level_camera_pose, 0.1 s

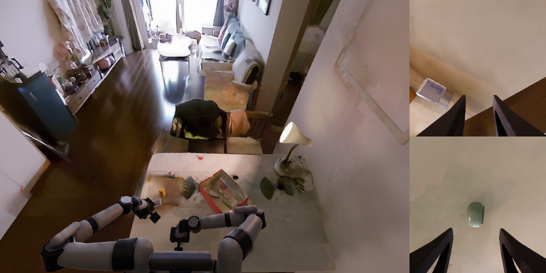R -114 1145 327, -2 100 0, -100 -2 0, 50. L -306 1073 432, 4 100 0, -61 2 -79, 28. Camera 1207, 1 71 71, 100 -2 0
R472786332498600500400498500050 L424768358504600500439502421028

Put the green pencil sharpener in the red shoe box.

R471794331500600500400500499049 L424768358504600500439502421029
